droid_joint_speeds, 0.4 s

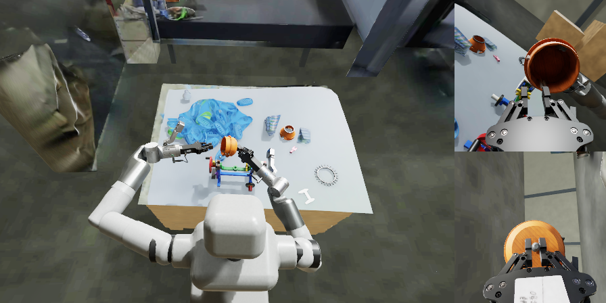R joints 2 22 -16 -113 132 23 -10, 462 -24 301, 65 72 25, 2 31 -95, 10. L joints -54 62 60 -90 -91 26 -49, 467 113 304, 24 -97 -8, -81 -25 54, 20. Camera -122 19 1243, 51 1 -86, 3 -100 1

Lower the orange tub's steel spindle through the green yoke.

[-0.03, -0.10, 0.07, 0.00, -0.04, 0.07, -0.07, 1.00, -0.01, -0.02, -0.01, -0.02, -0.19, 0.17, 0.20, 0.71]
